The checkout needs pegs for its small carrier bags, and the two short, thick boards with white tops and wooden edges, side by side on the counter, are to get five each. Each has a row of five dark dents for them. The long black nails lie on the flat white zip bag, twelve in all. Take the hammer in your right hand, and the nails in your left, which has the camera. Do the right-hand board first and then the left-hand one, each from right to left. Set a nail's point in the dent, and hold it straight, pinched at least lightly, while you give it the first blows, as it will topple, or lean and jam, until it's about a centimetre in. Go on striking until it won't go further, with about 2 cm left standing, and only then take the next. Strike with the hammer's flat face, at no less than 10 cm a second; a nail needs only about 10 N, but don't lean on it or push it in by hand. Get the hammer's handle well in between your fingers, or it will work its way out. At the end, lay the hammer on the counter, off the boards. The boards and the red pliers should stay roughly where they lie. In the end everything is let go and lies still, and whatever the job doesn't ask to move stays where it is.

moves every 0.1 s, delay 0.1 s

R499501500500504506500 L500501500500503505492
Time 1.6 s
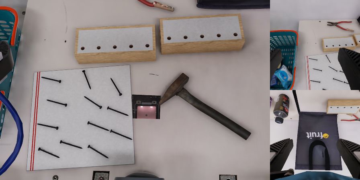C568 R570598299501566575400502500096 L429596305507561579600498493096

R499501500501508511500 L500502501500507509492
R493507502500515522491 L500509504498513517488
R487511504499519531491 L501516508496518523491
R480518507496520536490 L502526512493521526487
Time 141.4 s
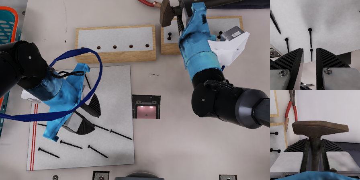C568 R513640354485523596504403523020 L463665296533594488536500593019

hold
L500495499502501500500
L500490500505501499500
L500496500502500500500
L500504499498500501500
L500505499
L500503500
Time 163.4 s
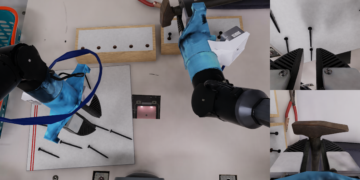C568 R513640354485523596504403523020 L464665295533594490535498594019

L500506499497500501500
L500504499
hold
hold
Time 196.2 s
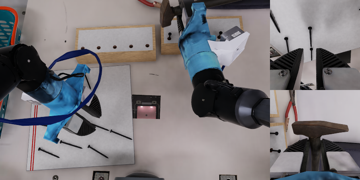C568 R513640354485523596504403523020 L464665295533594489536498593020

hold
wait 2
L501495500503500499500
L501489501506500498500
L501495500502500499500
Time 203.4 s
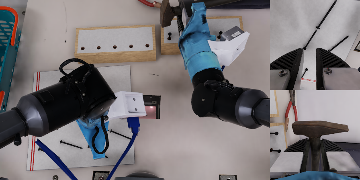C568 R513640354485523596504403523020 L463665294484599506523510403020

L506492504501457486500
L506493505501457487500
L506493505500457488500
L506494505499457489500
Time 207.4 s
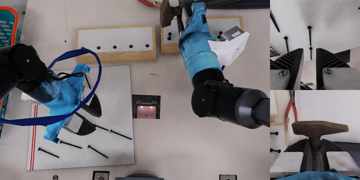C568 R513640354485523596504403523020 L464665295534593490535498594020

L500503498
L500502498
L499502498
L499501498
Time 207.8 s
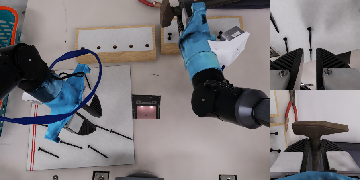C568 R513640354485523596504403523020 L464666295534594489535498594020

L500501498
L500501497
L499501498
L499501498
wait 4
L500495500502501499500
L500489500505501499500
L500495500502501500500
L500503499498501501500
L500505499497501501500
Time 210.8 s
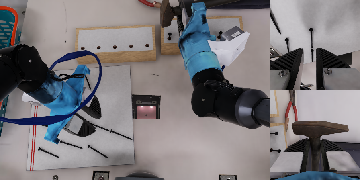C568 R513640354485523596504403523020 L463666295533594489535498594020

L501503500498500500500
L500505499
L500503499
hold
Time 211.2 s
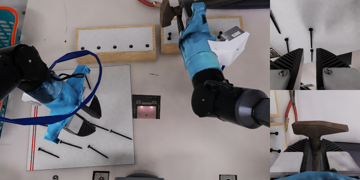C568 R513640354485523596504403523020 L463666295533594489535499594020

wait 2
L501494501503500499500
L501489501505500498500
L501495500502500499500
L500504499498500500500
L500505499
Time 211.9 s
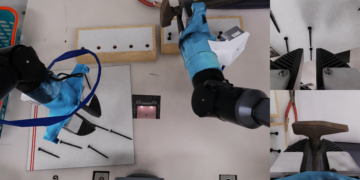C568 R513640354485523596504403523020 L464665295534594490535497594020

L500503499
hold
hold
hold
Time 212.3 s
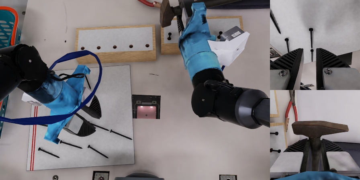C568 R513640354485523596504403523020 L463666295533594488535499594020

L501494500502500499500
L501489501505500498500
L501495501502500499500
L501504500498500500500
L501505499
L501503500
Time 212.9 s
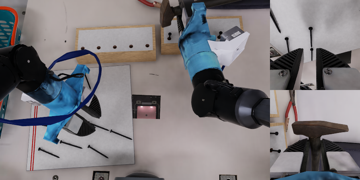C568 R513640354485523596504403523020 L464665295533594489535499594020

hold
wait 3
L501494500503500499500
L501489500506500499500
L500496500503500500500
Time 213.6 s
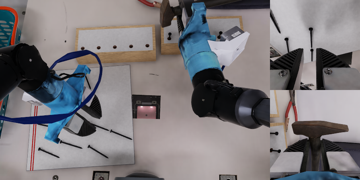C568 R513640354485523596504403523020 L464665295534593489535498594020

L500505499498500501500
L499507498497500501500
L499505499
hold
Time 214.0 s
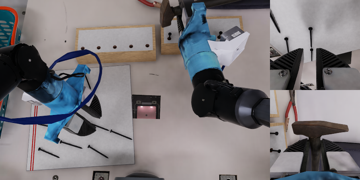C568 R513640354485523596504403523020 L464666295534593489535499594020

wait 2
L500495500503500499500
L500490500505500499500
L500496500502500500500
L500505499498500501500
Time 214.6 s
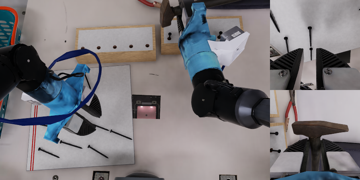C568 R513640354485523596504403523020 L464665295534593490535497594020

L499506498
L500504499
hold
hold
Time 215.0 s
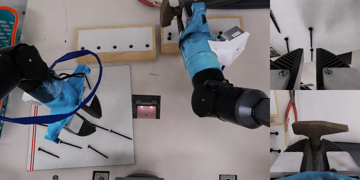C568 R513640354485523596504403523020 L464666295534593488535499594020

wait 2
L500495500503500499500
L500490501506500499500
L500496501503500499500
L499505499498500501500
L499507499497500501500
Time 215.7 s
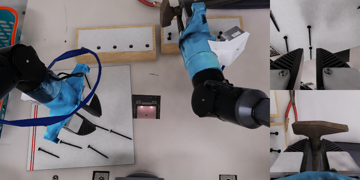C568 R513640354485523596504403523020 L464664295534593490535497594020

L499505499
hold
hold
hold
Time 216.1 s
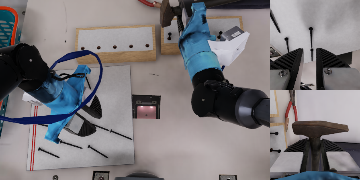C568 R513640354485523596504403523020 L464666295533593488535499594020

L500495501503500499500
L500489501506500499500
L500496501503500499500
L499505499498500500500
L499507499497500501500
L499505499
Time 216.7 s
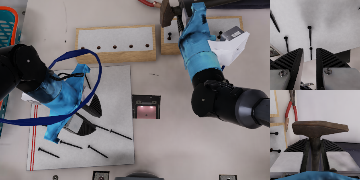C568 R513640354485523596504403523020 L464665295534593489535498594020

hold
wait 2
L500495501503500499500
L500489501506500499500
L500496500502500499500
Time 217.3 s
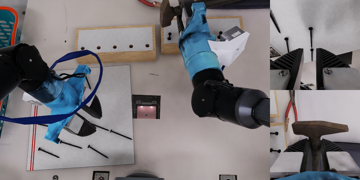C568 R513640354485523596504403523020 L464665295534593489535498594020

L500504499498500501500
L499506499497500501500
L499504499
hold
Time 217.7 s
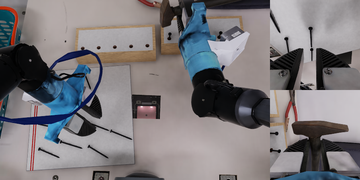C568 R513640354485523596504403523020 L464666295534593488535499594020

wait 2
L500495500503500499500
L500490501506500499500
L500496500502500499500
L500505499498500501500
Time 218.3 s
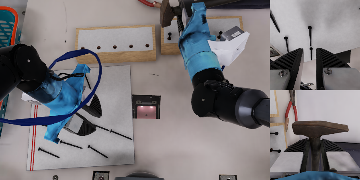C568 R513640354485523596504403523020 L464664295534593490535497593020

L500506498497500501500
L500504499
hold
hold
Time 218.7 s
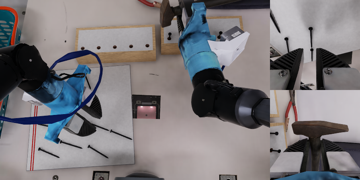C568 R513640354485523596504403523020 L464666295534593488535499594020

hold
L500495501503500499500
L500490501506500499500
L500496500502500499500
L500504499498500500500
L499506499497500501500
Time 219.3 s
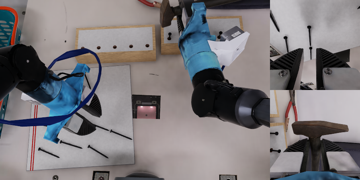C568 R513640354485523596504403523020 L464664295534593490535497593020

L500504499
hold
hold
hold
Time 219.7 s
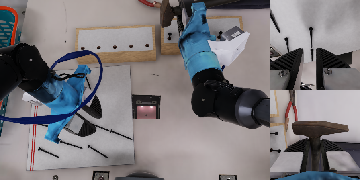C568 R513640354485523596504403523020 L464666295533593488535499594020

L500495501503500499500
L500489501506500498500
L500496500503500499500
L500504499498500501500
L500507498497500501500
L499505499
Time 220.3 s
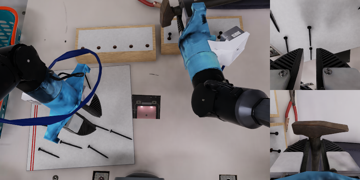C568 R513640354485523596504403523020 L464665295534593489535498594020

hold
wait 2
L500495500503500499500
L500490500505500499500
L500496500502500499500
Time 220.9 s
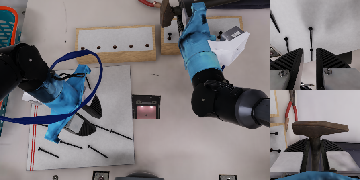C568 R513640354485523596504403523020 L464665295534593489535498594020

L500505499498500501500
L500506498497500501500
L500504499
hold
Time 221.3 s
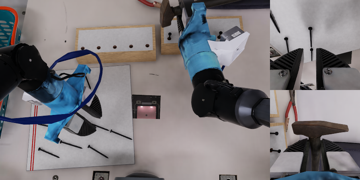C568 R513640354485523596504403523020 L464666295534593488535499594020

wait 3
L500495500503500499500
L500489500506500498500
L500495500503500499500
L500505499498500501500
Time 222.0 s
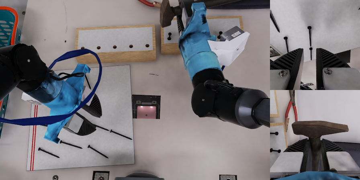C568 R513640354485523596504403523020 L464664295534593490535497593020

L500507498496500501500
L500505498
hold
hold
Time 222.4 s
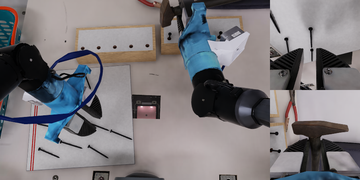C568 R513640354485523596504403523020 L464666295533593488535499594020

hold
L500495500503500499500
L500489500506500498500
L500495500503500499500
L500505499498499501500
L499507498496499501500
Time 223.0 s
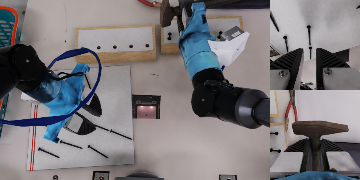C568 R513640354485523596504403523020 L464664295534593491535496593020

L500505498
hold
hold
hold
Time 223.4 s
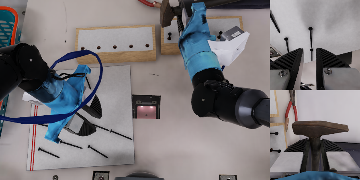C568 R513640354485523596504403523020 L464666295534593488535499594020

L500495500503500499500
L500490500506500498500
L500496500502500499500
L500505499498500501500
L500507498497500501500
L500504499
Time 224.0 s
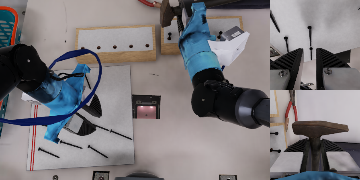C568 R513640354485523596504403523020 L464665295534593489535498594020

hold
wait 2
L500495500503500499500
L500490501506500498500
L500496500502500499500
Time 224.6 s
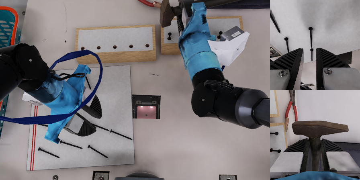C568 R513640354485523596504403523020 L464665295534593489535498594020

L500505499498500501500
L500507498497500501500
L500505499
hold
